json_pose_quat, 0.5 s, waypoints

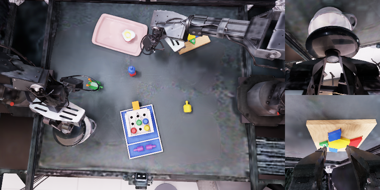R 245 -139 56, 22 -45 -86, 90 44 0, 33. L -134 255 142, -50 6 -87, -25 -97 7, 25. Camera -104 4 708, 15 1 -99, 4 -100 0
{"right": {"position": [0.245, -0.139, 0.056], "rotation": [0.222, 0.509, 0.820, -0.138], "gripper": 0.033}, "left": {"position": [-0.134, 0.255, 0.142], "rotation": [0.002, 0.957, -0.132, -0.259], "gripper": 0.025}}

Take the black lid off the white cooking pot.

{"left": {"position": [-0.177, 0.213, 0.177], "rotation": [0.072, 0.947, -0.161, -0.269], "gripper": 0.014}}
